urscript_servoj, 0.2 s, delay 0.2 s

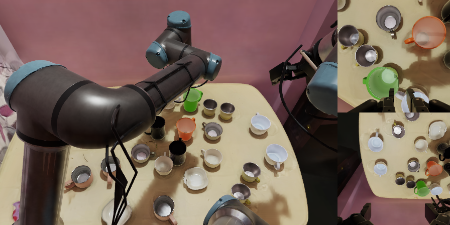R joints 44 -126 110 -94 -70 -42, 375 -313 438, 48 0 -88, 1 100 0, 88. L joints 54 -58 76 -114 -93 -62, 653 -82 164, 5 -10 -99, -43 89 -11, 24. Camera -72 38 880, 63 -5 -77, -8 -100 0
servoj([0.7725, -2.2060, 1.9163, -1.6484, -1.2181, -0.7260]) # right
rq_move(0) # right
servoj([0.9407, -1.0147, 1.3302, -1.9864, -1.6276, -1.0828]) # left
rq_move(186) # left

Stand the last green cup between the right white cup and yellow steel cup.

servoj([0.9425, -1.0199, 1.3256, -1.9804, -1.6273, -1.0808]) # left
